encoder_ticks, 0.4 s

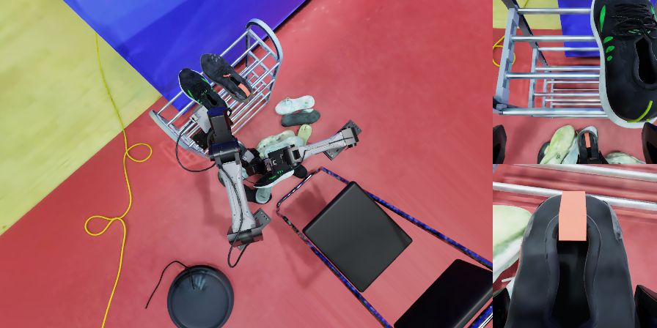R joints 65 184 97 32 41 41, 300 62 104, 77 10 -63, 16 -99 4, 90. L joints -30 104 104 -53 -20 -25, 431 122 664, 66 1 -75, 2 -100 0, 97. Camera 193 150 1432, 4 -4 -100, -70 -72 0
2785,4146,3147,2412,2515,2515,90,1701,3228,3226,1444,1818,1767,97

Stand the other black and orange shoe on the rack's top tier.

2750,3992,3085,2357,2517,2495,51,1701,3228,3226,1444,1818,1767,98
